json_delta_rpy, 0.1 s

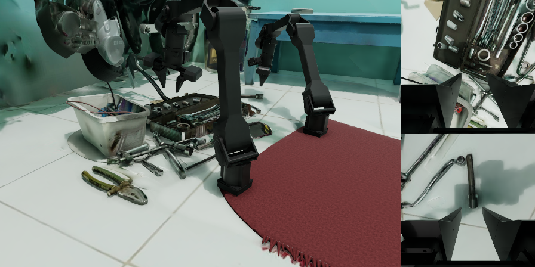R 381 -466 81, 10 5 -99, 47 -88 1, 40. L 368 114 169, 27 -8 -96, -90 -37 -22, 47. Camera -348 712 409, 64 -66 -40, -72 -70 0

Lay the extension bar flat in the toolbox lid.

{"right": {"position": {"x": 1.8, "y": -0.6, "z": -6.0}, "rotation": {"roll": -0.1, "pitch": 0.2, "yaw": 0.8}}, "left": {"grip": 0.56}}
